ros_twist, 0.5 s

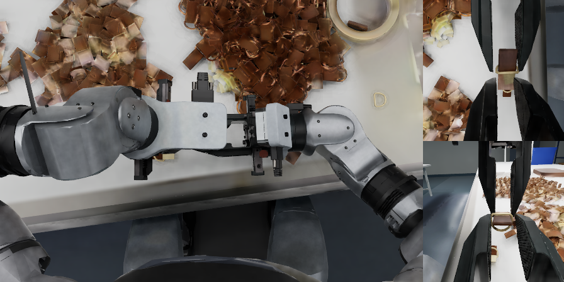R 186 31 97, -4 99 10, 100 4 -3, 19. L 186 51 104, -2 -29 -96, -100 1 1, 14. Camera 133 -6 715, 8 3 -100, -1 -100 -3

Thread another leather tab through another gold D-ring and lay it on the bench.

right_twist: {linear: {x: -0.003, y: 0.004, z: -0.002}, angular: {x: 0.01, y: -0.03, z: -0.10}}
right_gripper: {position: 0.000}
left_twist: {linear: {x: -0.003, y: 0.002, z: -0.001}, angular: {x: 0.00, y: 0.00, z: 0.00}}
left_gripper: {position: 0.000}
